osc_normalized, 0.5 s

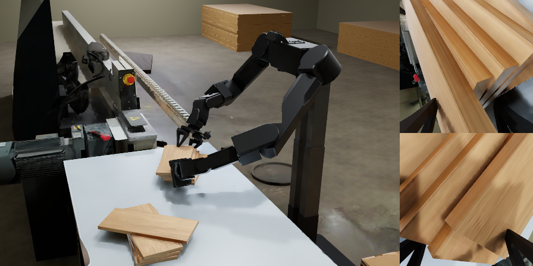R 423 -196 41, 55 28 -78, 70 35 62, 84. L 548 56 37, 4 -86 -51, -1 51 -86, 61. Camera 1046 1679 835, -33 -88 -34, -94 35 0

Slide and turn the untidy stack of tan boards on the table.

[-0.022, 0.055, 0.016, 0.017, 0.000, 0.190, -0.66, -0.202, 0.095, -0.002, 0.007, 0.008, 0.167, -0.19]
